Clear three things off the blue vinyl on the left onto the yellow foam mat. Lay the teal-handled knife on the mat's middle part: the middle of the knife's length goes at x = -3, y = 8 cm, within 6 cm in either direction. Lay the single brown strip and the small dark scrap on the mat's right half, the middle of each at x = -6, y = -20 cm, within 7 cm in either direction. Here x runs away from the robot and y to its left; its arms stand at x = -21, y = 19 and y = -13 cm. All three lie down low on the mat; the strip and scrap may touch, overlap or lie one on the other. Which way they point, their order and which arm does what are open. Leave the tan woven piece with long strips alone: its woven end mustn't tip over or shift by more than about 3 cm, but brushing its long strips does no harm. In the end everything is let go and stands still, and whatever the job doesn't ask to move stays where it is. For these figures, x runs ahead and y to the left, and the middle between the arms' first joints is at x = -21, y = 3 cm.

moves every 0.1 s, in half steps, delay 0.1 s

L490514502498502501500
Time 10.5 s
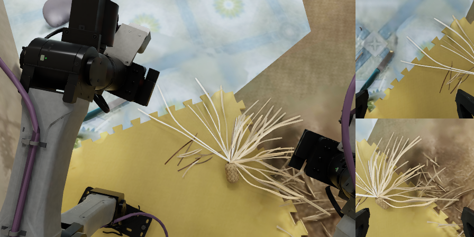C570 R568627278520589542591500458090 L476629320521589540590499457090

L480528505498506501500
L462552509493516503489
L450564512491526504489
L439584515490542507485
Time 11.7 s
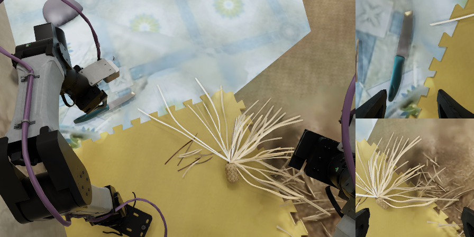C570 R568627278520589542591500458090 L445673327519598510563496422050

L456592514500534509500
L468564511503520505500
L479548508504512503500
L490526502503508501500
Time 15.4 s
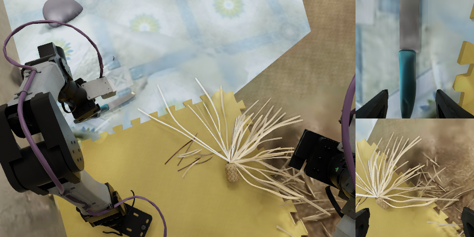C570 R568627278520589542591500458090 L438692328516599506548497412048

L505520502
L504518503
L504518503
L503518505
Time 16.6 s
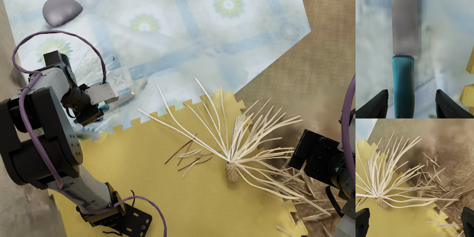C570 R568627278520589542591500458090 L438699327516599506548497412048

L503520505
L503518505
L503518505
L502516504
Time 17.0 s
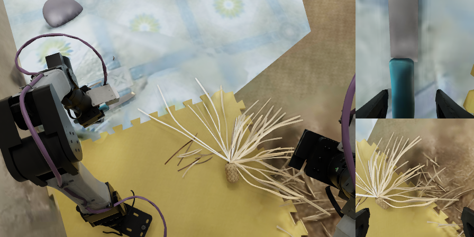C570 R568627278520589542591500458090 L438701327516599506548497412048

L502516504
L504518503
L500500500500500500500
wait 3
L501500502500500500460
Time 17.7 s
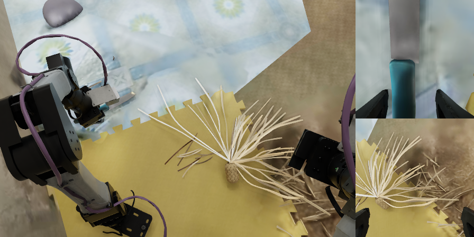C570 R568627278520589542591500458090 L438702327516599506548498412048

L501500502500500500460
L500500500500500500471
L500500500500500500479
L500500500500500500479
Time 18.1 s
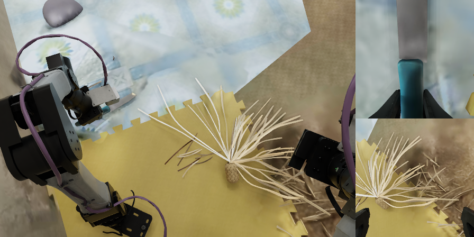C570 R568627278520589542591500458090 L438702327516599506548498412021

L500500500500500500479
L500484500
L500468500
L501446502
L499424507
L498416510505500502490
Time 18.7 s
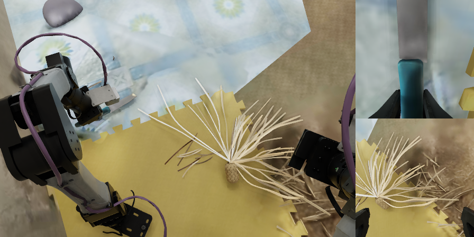C570 R568627278520589542591500458090 L438700326517599503548495413021

L498416505505500502490
L500442500
L502464495
L501476497
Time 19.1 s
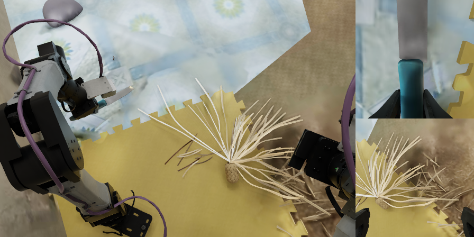C570 R568627278520589542591500458090 L438691327516599504548496413021

L499478503
L498478505507500501490
L497478508508500503490
L498478510508500503490
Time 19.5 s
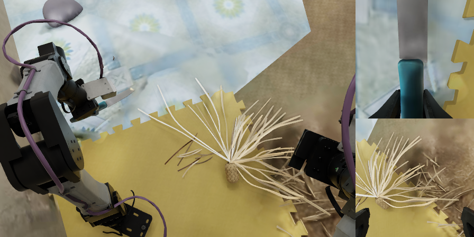C570 R568627278520589542591500458090 L438691326517599502548494413021

L500478509508500503490
L497478508508500503490
L497478508508500503490
L497478508508500503490
L497478508508500503490
L497478508508500503490
L497478508508500503490
L497478508508500503490
L497478508508500503490
L497482508507500501490
L498488505
L500496504
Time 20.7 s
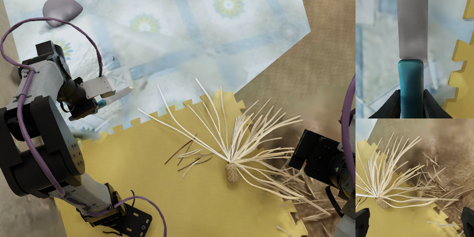C570 R568627278520589542591500458090 L438689327516599505548497412021

L502496504
L500496504
L500496504
L500496504
L501496506
L501496506
L513494500503498501490
L526492494503494501490
L546490485500484500490
L563494475499472498490
L581498464497456499490
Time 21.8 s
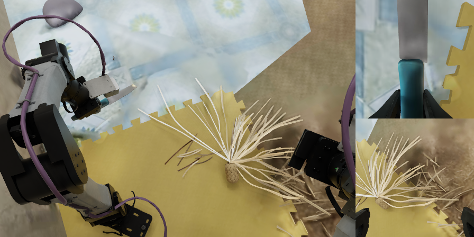C570 R568627278520589542591500458090 L442686326515599507550499414021

L590498460497442499490
L601498461498428501490
L606502461500418500490
L608508458500410500490
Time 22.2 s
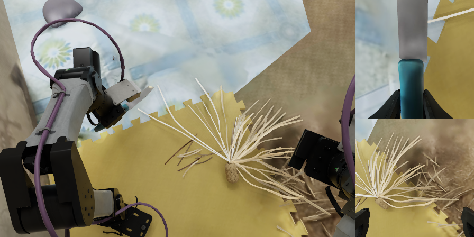C570 R568627278520589542591500458090 L459684319514599509567497426021

L606510457501404502490
L600510453501400502490
L595510449501396502490
L582510435502394504490
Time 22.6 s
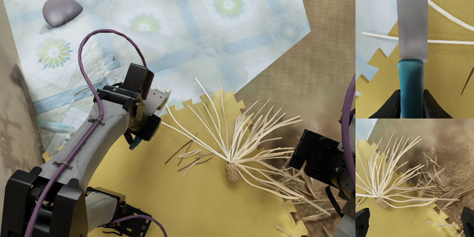C570 R568627278520589542591500458090 L480684308510599511588497452021

L573510424504394503490
L555514410504392505490
L543516403504392505490
L527530408504400505490
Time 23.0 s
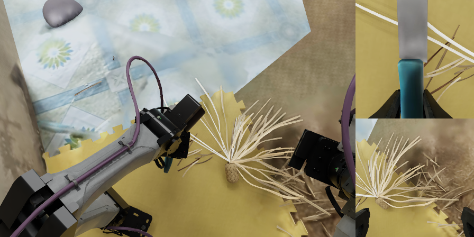C570 R568627278520589542591500458090 L496684293505599513599497488021

L519544418505406506490
L505562445506428508490
L500572467506448508490
L496568491509464505490
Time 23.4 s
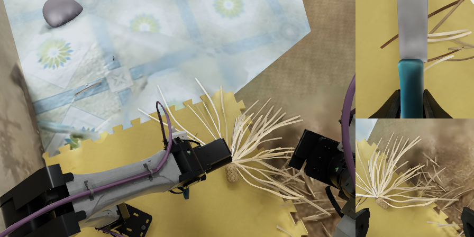C570 R568627278520589542591500458090 L501689278498599512598499521021

L500556504510476502490
L501544511512486501490
L500540513510492502490
L495536513511494504490
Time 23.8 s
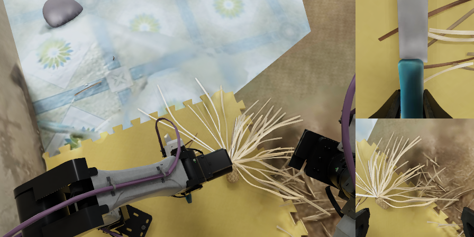C570 R568627278520589542591500458090 L502696276496599512595499532021

L493534512509496505490
L490528511509498505490
L489526510508498507490
L489522510508498507490
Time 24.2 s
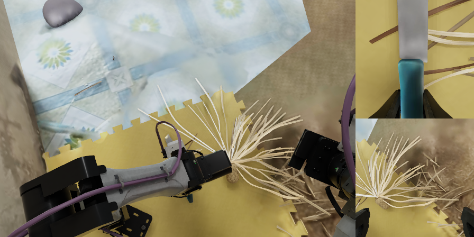C570 R568627278520589542591500458090 L502699276498599513594498533021

L487520510508498507490
L486518509508498507490
L486518509508498507490
L489518510508498507490
L489518510508498507490
L486518509506498508490
L487518510506498508490
L486518509506498508490
L486518509506498508490
L488518508506498508490
L486518509505498506490
L487518510506498508490
L486518509506498508519
L488518508506498508519
L488518508505498506517
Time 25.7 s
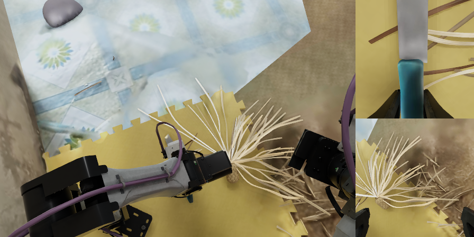C570 R568627278520589542591500458090 L503700277498599514594497533030

L481518507505498511500
L480518505505498511500
L480518505505498511500
L481502507505498511500
L481484507505498511500
L477452513505500511500
L477422522506502508500
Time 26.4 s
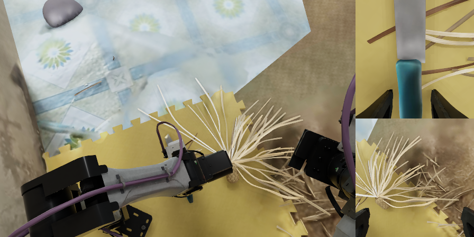C570 R568627278520589542591500458090 L503698277497599513594498533039

L465410556505520506500
L445418585501536511500
L422454612496556515500
L421482619492574517500
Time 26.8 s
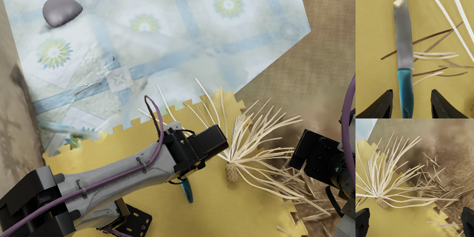C570 R568627278520589542591500458090 L500684288502599516595494530039

L415500615492586515500
L416508612490594511500
L410508609491598509500
L407508608492600506500
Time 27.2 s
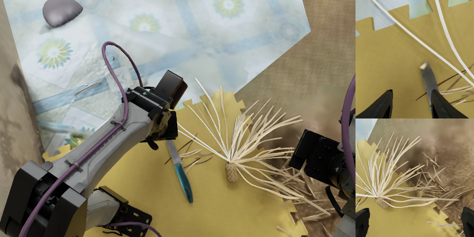C570 R568627278520589542591500458090 L485682307502599510600498502039

L399508600494600505500
L394510594492598506500
L388510586493596508500
L384512583493594508500
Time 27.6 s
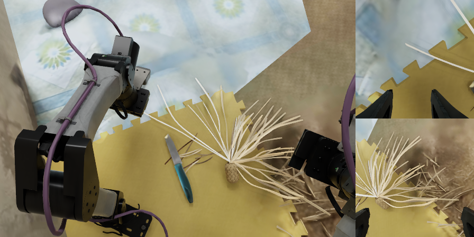C570 R568627278520589542591500458090 L466681325503600506593499464039

L382514578491594509500
L379516577491592509500
L384524572490586507500
L387530566488578508500
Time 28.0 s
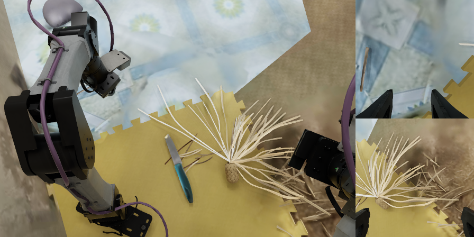C570 R568627278520589542591500458090 L446681340502600504573501432039

L405540551490558507500
L421546539489540505500
L446548521488526503500
L462546513490516502500
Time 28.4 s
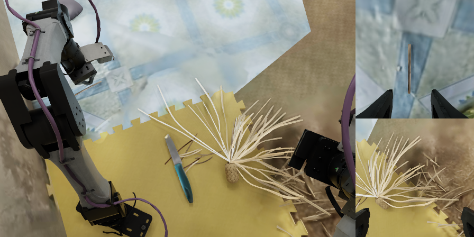C570 R568627278520589542591500458090 L431684351501600503554502416039

L479540503492510502500
L490530498493506503500
L491526500495504503500
L493524499495502503500
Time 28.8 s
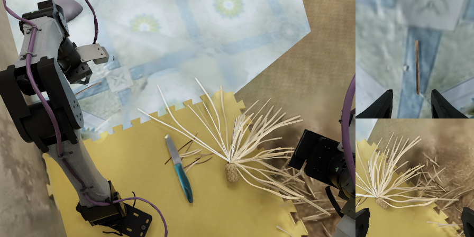C570 R568627278520589542591500458090 L429687352502600501550500413039

L493524499
L493524499
L493524499
L493524499
L494522501
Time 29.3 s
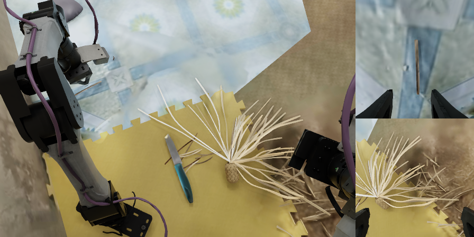C570 R568627278520589542591500458090 L428687352501600500549500413039

L495516503
L495506504
L495500504
L497500504
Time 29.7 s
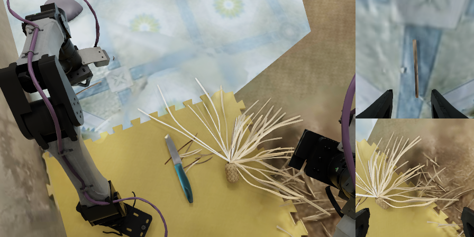C570 R568627278520589542591500458090 L428690351501600498549498413039

L497500504
L497500504
L497500504
L497500504
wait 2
L497504499
L498510496
L501516493
L502516490
L502518486497498499500
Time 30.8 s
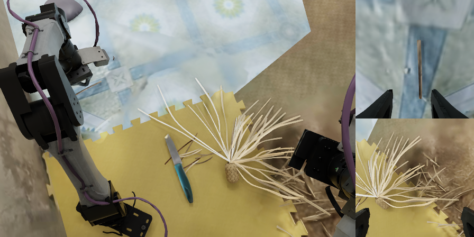C570 R568627278520589542591500458090 L428690352500600500549500413039

L502516486
L503520483
L504514485
L502512486
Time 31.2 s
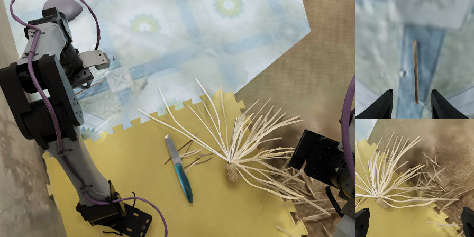C570 R568627278520589542591500458090 L428693350501600499549499413039

L501512488500496500500
L501514484
L503508488
L502508490
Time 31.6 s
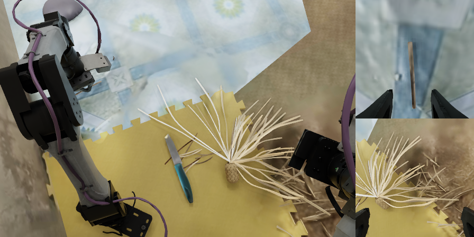C570 R568627278520589542591500458090 L428696349501600498549498413039

L501510493
L501512493
L503514492
L503518492
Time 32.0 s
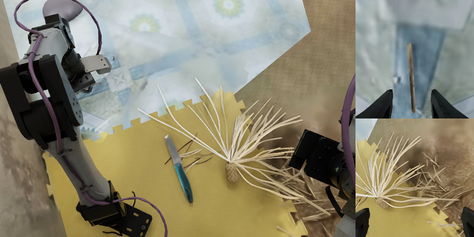C570 R568627278520589542591500458090 L428697349500600499549499413039

L503518492
L502522490
L502526490
L503528488
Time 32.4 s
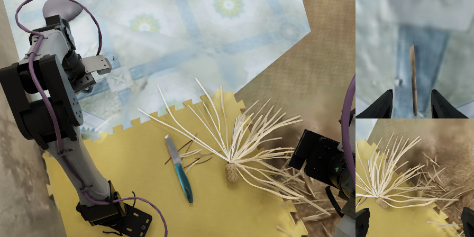C570 R568627278520589542591500458090 L428698350500600500549500413039

L503528488
L503526488
L503526488
L503526488
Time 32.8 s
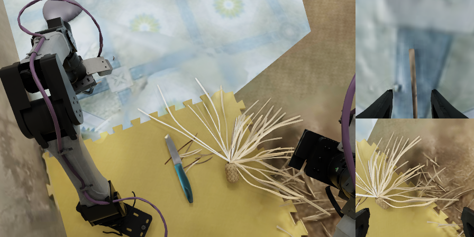C570 R568627278520589542591500458090 L428701350500600500549500413039

L503528488
L503528488
L503528488
L500500500500500500500
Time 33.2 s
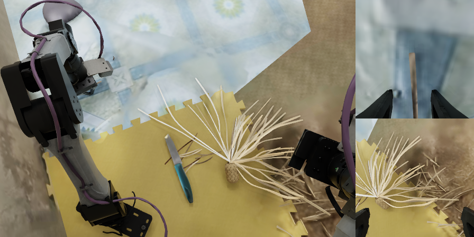C570 R568627278520589542591500458090 L428702350500600501549500413039

hold
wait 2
L500502500500500500461
L500500500500500500461
L500500500500500500483
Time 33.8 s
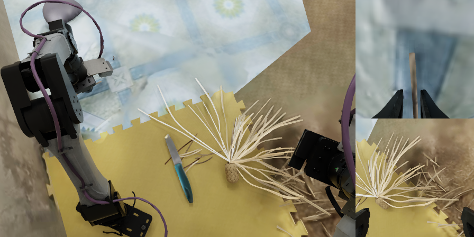C570 R568627278520589542591500458090 L428702350500600501549500413010

hold
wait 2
L500486500
L500470500
L499446498
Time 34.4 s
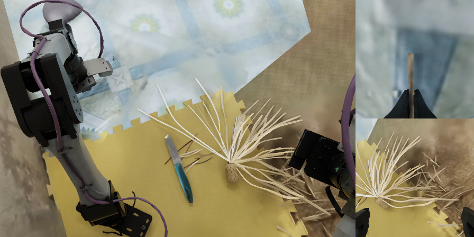C570 R568627278520589542591500458090 L428702350500600501549501413003

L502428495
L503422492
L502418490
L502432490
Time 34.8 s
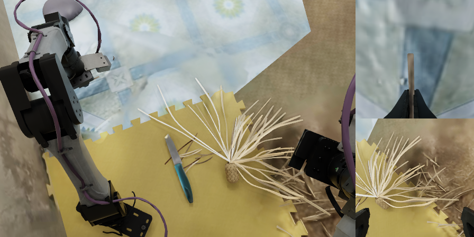C570 R568627278520589542591500458090 L427696351500600500549500413003

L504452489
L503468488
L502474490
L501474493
